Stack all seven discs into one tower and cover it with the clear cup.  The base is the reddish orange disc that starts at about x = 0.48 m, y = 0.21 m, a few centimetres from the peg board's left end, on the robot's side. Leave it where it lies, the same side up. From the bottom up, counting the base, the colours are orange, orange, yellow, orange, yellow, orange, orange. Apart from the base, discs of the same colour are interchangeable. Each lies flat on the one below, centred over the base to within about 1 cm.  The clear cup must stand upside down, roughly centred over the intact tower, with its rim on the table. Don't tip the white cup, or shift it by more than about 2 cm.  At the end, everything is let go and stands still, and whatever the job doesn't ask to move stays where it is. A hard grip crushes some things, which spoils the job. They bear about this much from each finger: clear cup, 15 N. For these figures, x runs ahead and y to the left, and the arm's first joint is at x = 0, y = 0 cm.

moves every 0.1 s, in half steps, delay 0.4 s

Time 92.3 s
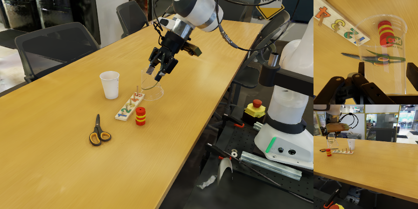C533 R491606456447579470548499412064e614495427

R481522506
R482508508
R479498509
R478496506
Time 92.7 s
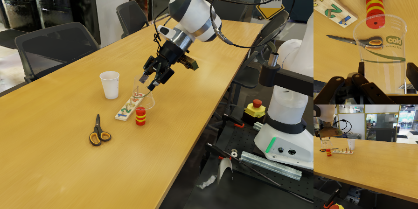C533 R485609444439571465549499413064e612495429

R478496506
R481498506
R486502504
R492502502
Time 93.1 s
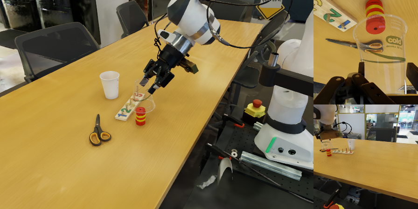C533 R486611445439571465549499413064e610495429

R497502501
hold
hold
hold
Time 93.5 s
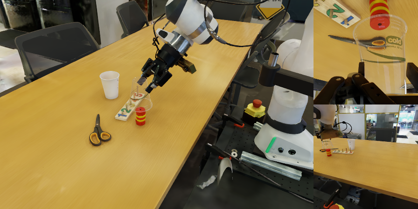C533 R483610445438570466548500412064e608495430

hold
hold
hold
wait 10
R503502499
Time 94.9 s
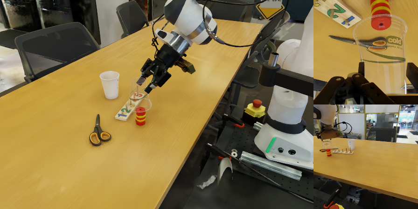C533 R483611445438570466548500412064e607495430

R503502499
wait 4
R502506501496500498500
R502512501495500497500
R502534501491500495500
R500556500491500495500
R496574498491498495500
R495584497495496497500
R492584498495496497500
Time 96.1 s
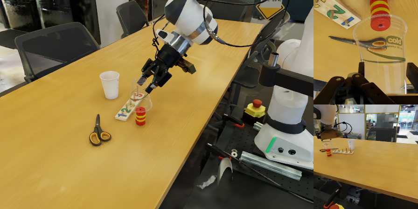C533 R484611445438570466548499412064e607495430

R487582499
R481566501
R476554503
R476540503
